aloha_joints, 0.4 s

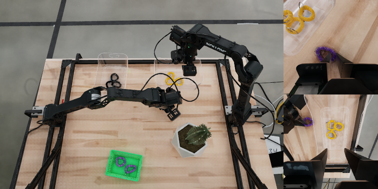R joints -43 110 97 -79 1 -44, 249 -211 155, -1 -2 -100, 100 0 -1, 44. L joints 6 153 129 -42 -13 -26, 95 -131 12, 27 -39 -88, -83 -56 0, 13. Camera -298 -3 1024, 41 2 -91, 0 -100 -2
[0.110, 2.669, 2.253, -0.727, -0.231, -0.454, 0.16, -0.751, 1.926, 1.698, -1.373, 0.023, -0.765, 0.54]

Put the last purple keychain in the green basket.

[0.092, 2.531, 2.238, -0.904, -0.186, -0.348, 0.00, -0.751, 1.926, 1.698, -1.373, 0.023, -0.765, 0.56]
